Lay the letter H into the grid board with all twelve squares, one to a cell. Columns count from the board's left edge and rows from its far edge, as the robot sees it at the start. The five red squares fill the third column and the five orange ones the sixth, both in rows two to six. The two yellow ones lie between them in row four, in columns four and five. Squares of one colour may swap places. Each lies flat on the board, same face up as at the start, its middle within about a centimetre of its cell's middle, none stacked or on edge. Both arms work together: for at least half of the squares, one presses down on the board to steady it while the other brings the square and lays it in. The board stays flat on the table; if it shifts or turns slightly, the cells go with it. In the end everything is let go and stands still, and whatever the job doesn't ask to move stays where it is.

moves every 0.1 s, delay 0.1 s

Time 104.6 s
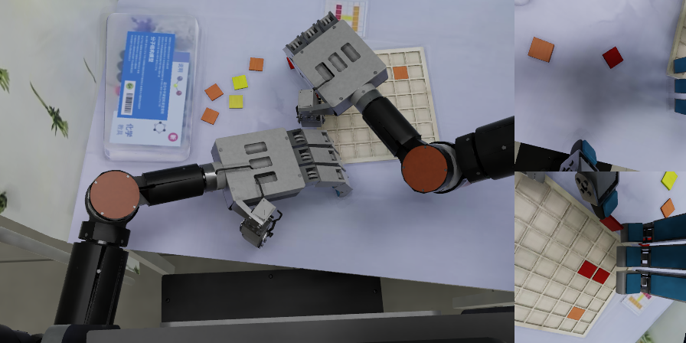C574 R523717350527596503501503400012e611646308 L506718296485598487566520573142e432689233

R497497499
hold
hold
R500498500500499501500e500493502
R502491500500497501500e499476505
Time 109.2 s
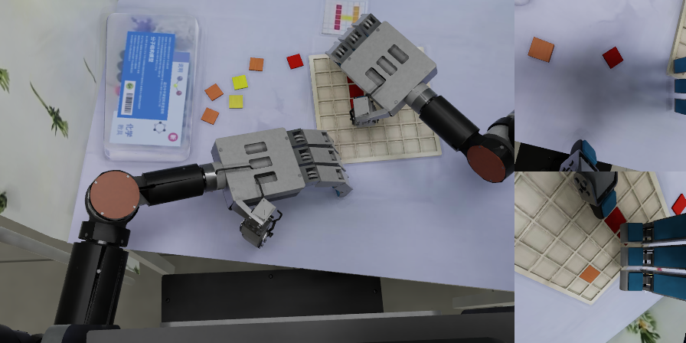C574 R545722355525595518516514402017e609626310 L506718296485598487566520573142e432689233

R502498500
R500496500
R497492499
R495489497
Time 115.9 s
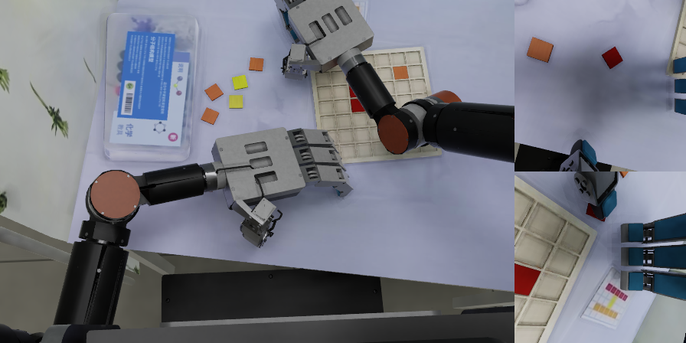C574 R516724376502599514491514401018e598657301 L506718296485598487566520573141e431690233

R505500488500505501500
R504501487500505500500
R502501492500503500500
R502501491499503500500
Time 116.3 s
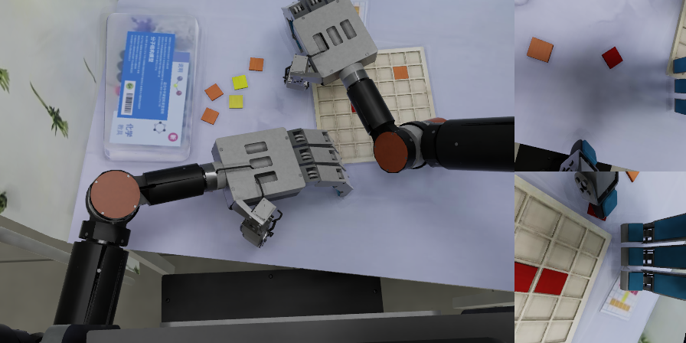C574 R518724372502599514485514402018e600658301 L506718296485598487566520573141e431690233

R505501488500504500500e501500500
R504501487500504500500e501501500
R504500488500503499500
R503501490500502500500
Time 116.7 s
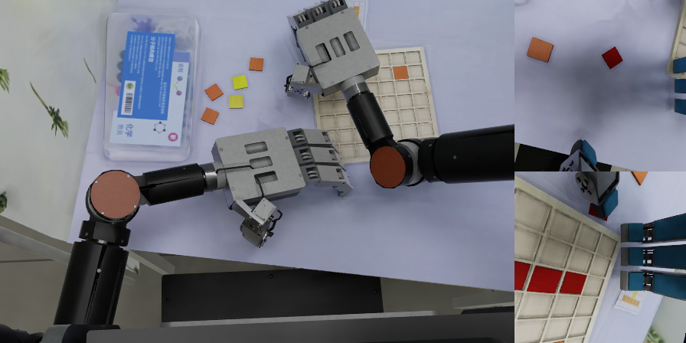C574 R520724366503599514479514403018e601659301 L506718296485598487566520573141e431690233

R502500496
hold
R500497500
R500493500
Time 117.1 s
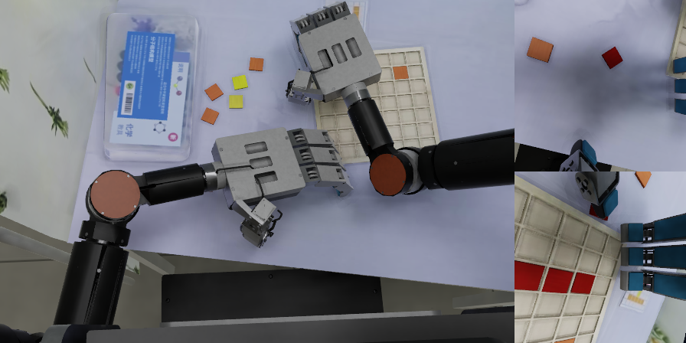C574 R520724365503599514478514403018e601660300 L506718296485598487566520573141e431690233

R496494501500496501500
R493497501500493502500
R494498501500493501500
R494499501500493500500
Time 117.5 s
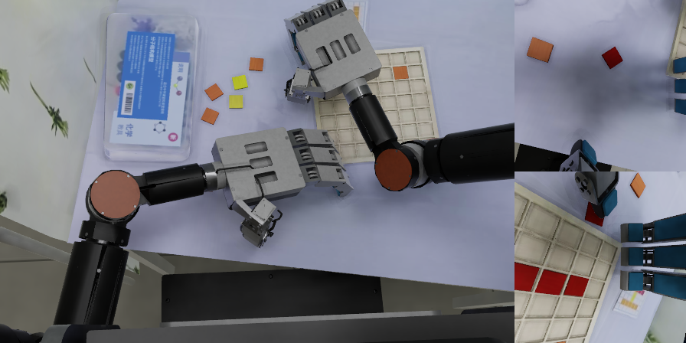C574 R518722365500599513486513402018e603657302 L506718296485598487566520573141e431690233

R495498501501494500500
R496498501501495501500
R496499501500495501500
R496499501500495500500
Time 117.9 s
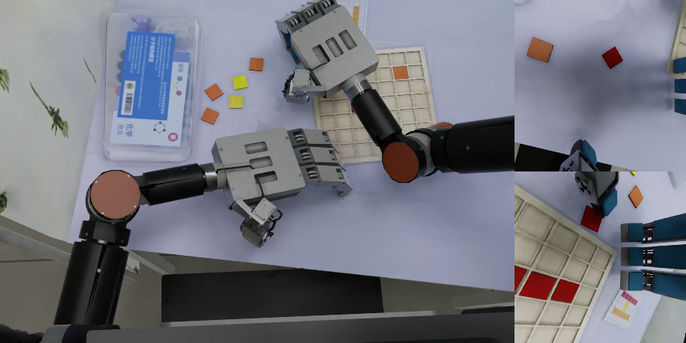C574 R515721365497599513495513401018e604655303 L506718296485598487566520573141e431690233

R497499501500496500500
R497499501500497500500
R498499501501497500500
R498499501501497500500
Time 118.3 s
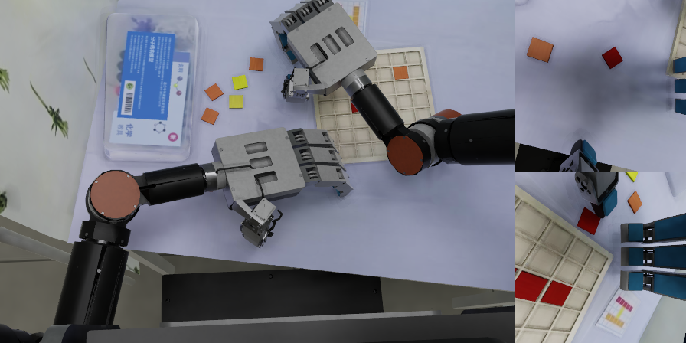C574 R514721365497599513500513401018e604654304 L506718296485598487566520573141e431690233

R497499500500497500500
R498499500
R498499501500498500500
R498500501500497501500
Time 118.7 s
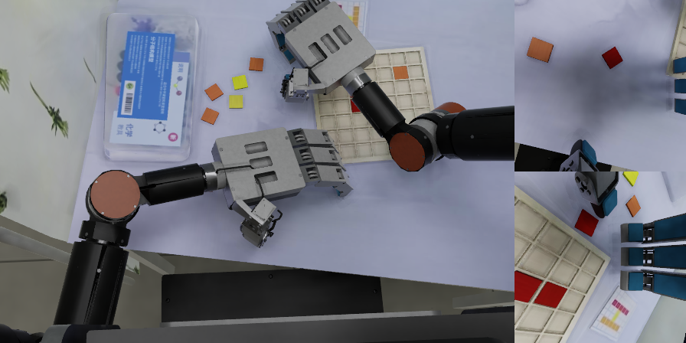C574 R513721365496599513504513401018e604653304 L506718296485598487566520573141e431690233

R498499501
R498499500500498500500
R498499500
R499499501501498500500
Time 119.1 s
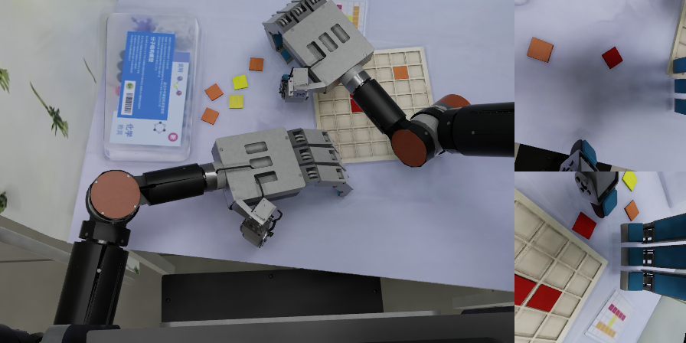C574 R512721365494599513507513401018e604652305 L506718296485598487566520573141e431690233

R498500500500497500500
R498500501
R498499501501498500500
R498499500
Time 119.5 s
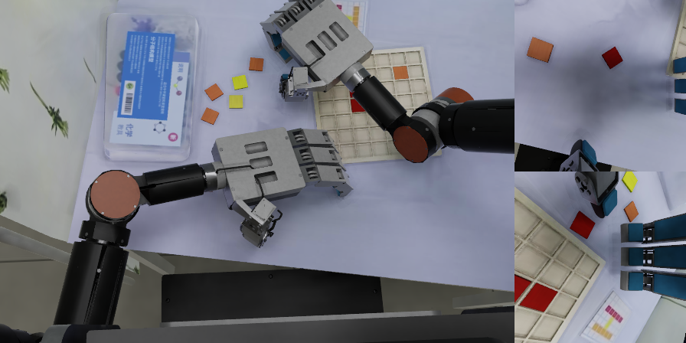C574 R511721365494599513510514401018e603652305 L506718296485598487566520573141e431690233

R499499500500499500500
hold
hold
hold
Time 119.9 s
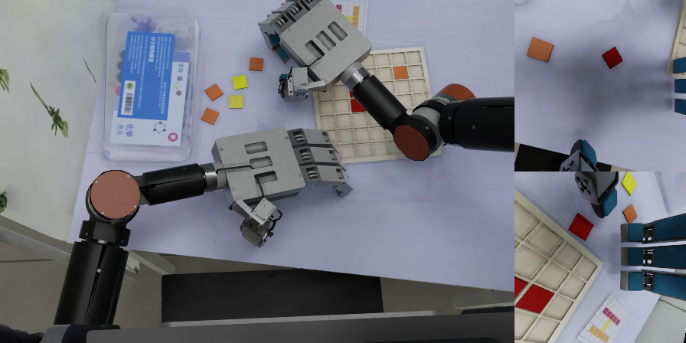C574 R510720365493599513512514402018e603652305 L506718296485598487566520573141e431690233

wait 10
R500506499
R500512498
R499510498
R500506499
R500504499
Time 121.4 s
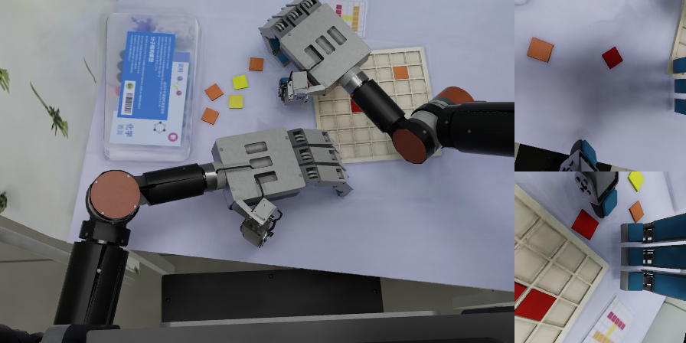C574 R510724364493599513512514402018e602654304 L506718296485598487566520573141e431690233

R506502500
R512501500
R508500500
R504500501
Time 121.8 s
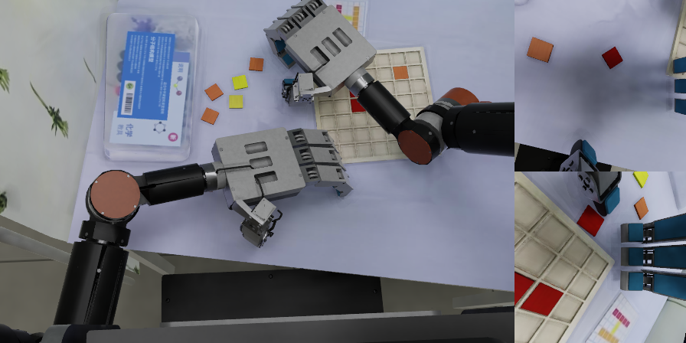C574 R513724364493599513512514402018e604654304 L506718296485598487566520573141e431690233

R503500501
R502499500
R501498500
R501496500
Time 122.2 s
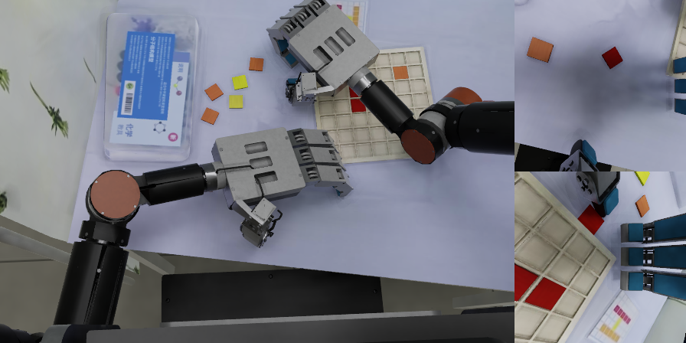C574 R514724364493599513512514402018e605653305 L506718296485598487566520573141e431690233

R501494500
R502493501
R503492501
R505493500
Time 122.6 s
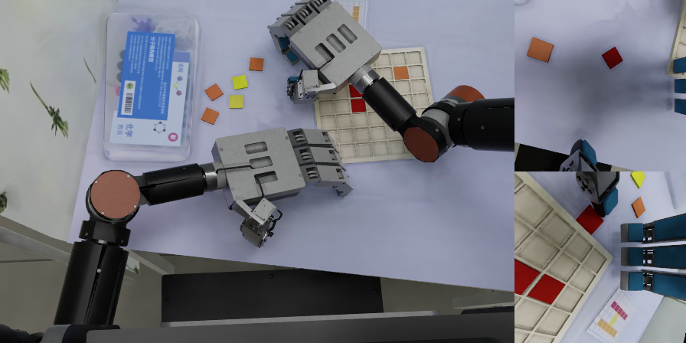C574 R514722364493599513512514402018e607651305 L506718296485598487566520573142e431690233

R506494500
R506495501
R506496501
R507497501
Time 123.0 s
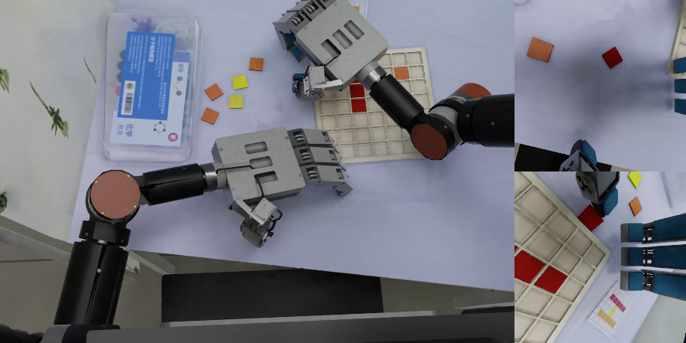C574 R517719364493599513512514402018e610649307 L506718296485598487566520573142e431690233

R507498501
R506499500
R505500500
R503500500
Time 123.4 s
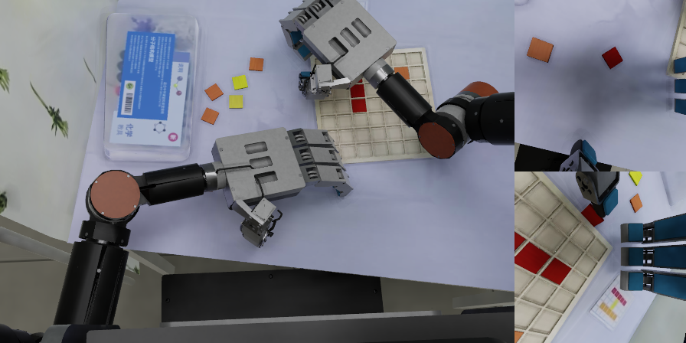C574 R519718365493599513512514402018e612648307 L506718296485598487566520573142e431690233

hold
R500499500
R500498500
R500496500
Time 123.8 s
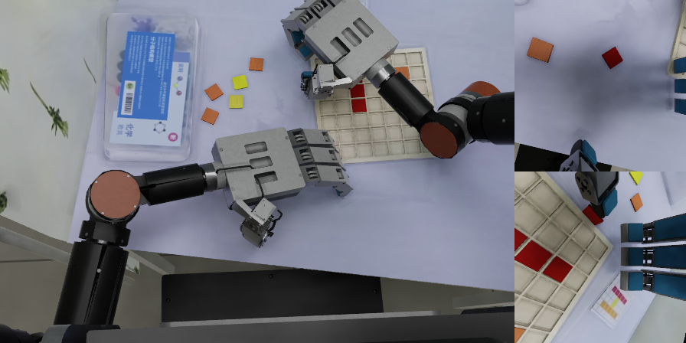C574 R520718365493599513512514402018e613648308 L506718296485598487566520573142e431690233

R500495500
R501497498499501500511
R501500496498503499511
R501501495497503499506
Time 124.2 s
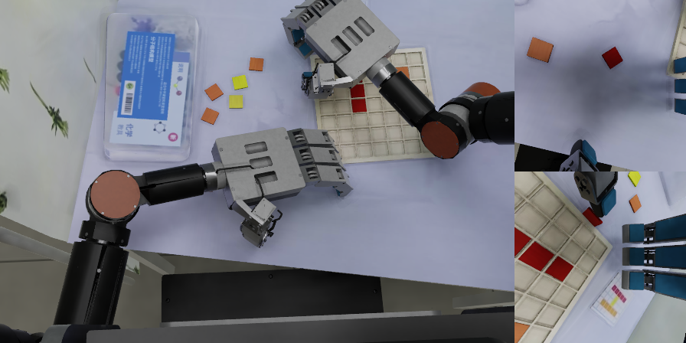C574 R520717364494599512511513401025e613647308 L506718296485598487566520573142e431690233

R501500495497502499500
R501500497498502499500
R500500497498502499500
R500500497
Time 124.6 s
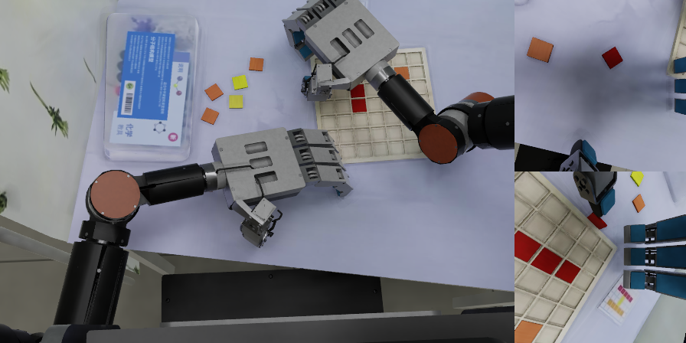C574 R521717362497600508507509401028e614646308 L506718296485598487566520573142e431690233

R500500497499501500500e503503499
R501500497498502499500
R501500497
R500500498499501500500
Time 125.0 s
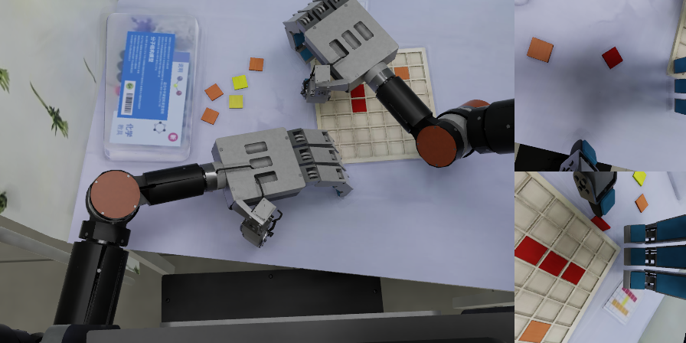C574 R521717361498600507505507400028e615647308 L506718296485598487566520573142e431690233

R501500498499502500500
R500500497499502499500
R500501497
R500500497498501500500
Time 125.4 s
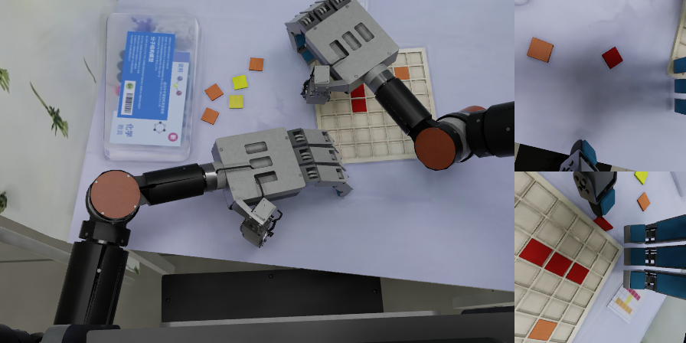C574 R522717360499600505503505400028e615647308 L506718296485598487566520573142e431690233

R501500498
R500500499
R500498499
R500497499
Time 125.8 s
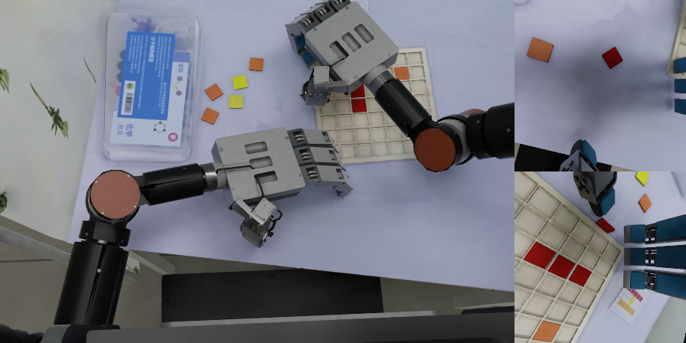C574 R522717359500600504502504400028e615647308 L506718296485598487566520573142e431690233

R500498500
hold
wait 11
R500505500500501500500
R500509501
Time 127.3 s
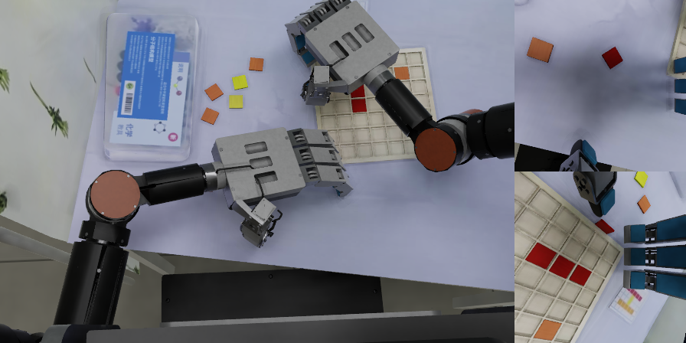C574 R522718360500600504501504400028e615647308 L506718296485598487566520573142e431690233

R500510500
R500506500
R499505499
R499507499
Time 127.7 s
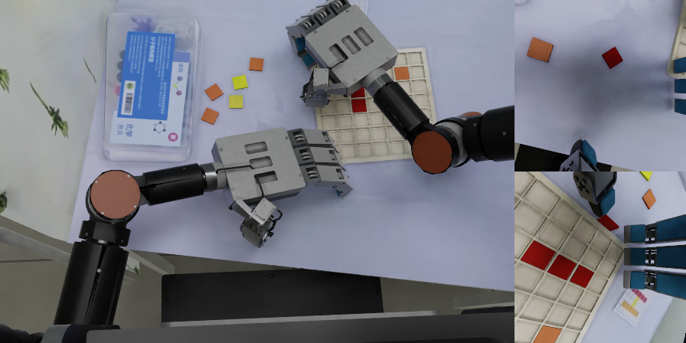C574 R522720360500600504501504400028e614649308 L506718296485598487566520573142e431690233

R500506499
R500503500500500500493
R500501500500500500493
R500501499499500500485
